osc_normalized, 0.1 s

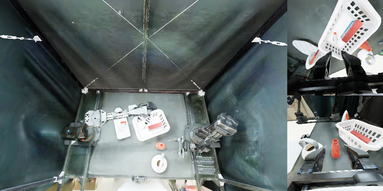R -93 -198 118, 9 96 -25, 100 -9 -1, 60. L 75 -6 191, -1 -1 -100, -56 -83 1, 31. Camera -174 11 1146, 44 -1 -90, 2 -100 2

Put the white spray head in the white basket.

done
